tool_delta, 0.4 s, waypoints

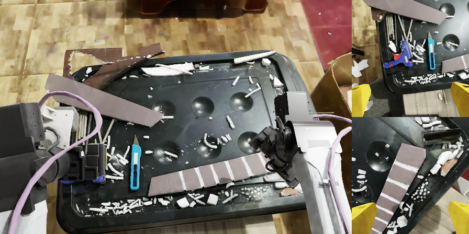R 227 731 239, 7 99 15, 65 7 -75, 83. L -219 600 209, 2 89 45, 100 -2 -1, 94. Camera 866, -1 90 44, 100 2 0

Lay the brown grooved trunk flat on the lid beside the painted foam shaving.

R491465572487484557499
